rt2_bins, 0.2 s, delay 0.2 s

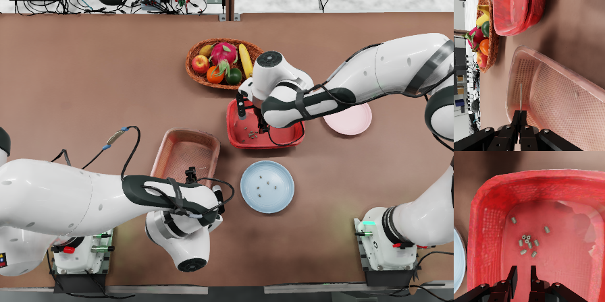R 367 -110 71, -13 -2 -99, 99 9 -13, 21. L 179 140 137, 82 9 -57, -57 -6 -82, 4. Camera -89 23 1049, 35 0 -94, -1 -100 0

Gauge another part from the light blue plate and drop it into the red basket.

0 105 128 133 128 125 138 194 128 128 128 128 128 128 255
